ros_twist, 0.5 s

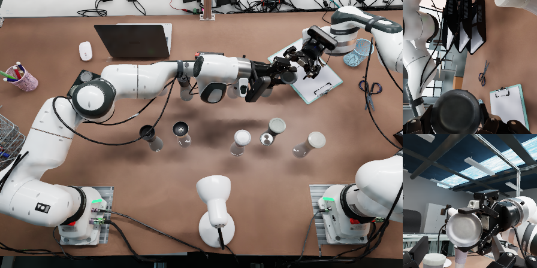R 465 -317 260, -73 60 33, 66 74 10, 89. L 435 -289 273, 7 -95 -29, -17 28 -95, 65. Camera -44 18 1044, 32 2 -95, -1 -100 -2

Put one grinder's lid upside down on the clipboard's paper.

right_twist: {linear: {x: 0.000, y: 0.000, z: 0.001}, angular: {x: 0.00, y: 0.00, z: 0.00}}
right_gripper: {position: 0.089}
left_twist: {linear: {x: -0.002, y: 0.001, z: 0.001}, angular: {x: 0.00, y: 0.00, z: 0.00}}
left_gripper: {position: 0.025}
